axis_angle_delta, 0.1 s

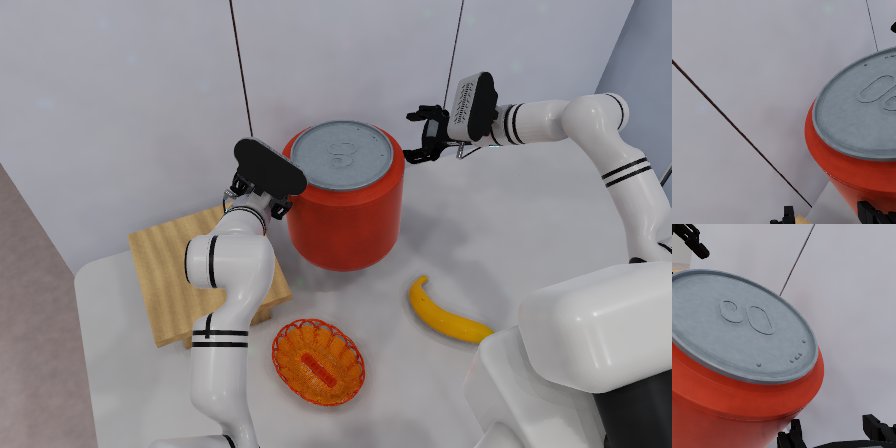R 589 -126 264, 70 41 -58, 70 -57 44, 61. L 573 141 265, 74 -33 -58, -63 -64 -44, 61. Camera -48 276 998, 56 -23 -80, -39 -92 0

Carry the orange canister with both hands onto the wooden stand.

right position: -0.3 3.3 4.0; rotation: 0.62 -0.49 0.61 4.0; gripper: 6.2
left position: 0.0 -1.3 4.4; rotation: -0.53 -0.63 -0.57 4.5; gripper: 6.2
